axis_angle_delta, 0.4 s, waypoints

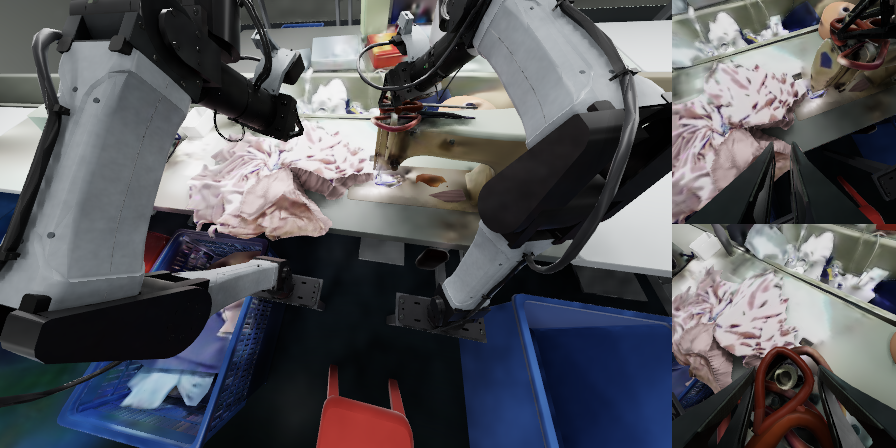R 441 -26 287, 45 50 -74, 64 -76 -13, 64. L 275 171 317, 61 -22 -76, -34 -94 0, 19. Camera -58 2 558, 45 15 -88, 18 -98 -8

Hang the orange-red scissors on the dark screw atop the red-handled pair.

right position: 0.0 -0.4 2.9; rotation: 0.29 -0.92 0.27 1.1; gripper: 6.3
left position: 0.0 0.0 0.0; rotation: 0.55 0.20 -0.81 0.7; gripper: 1.9
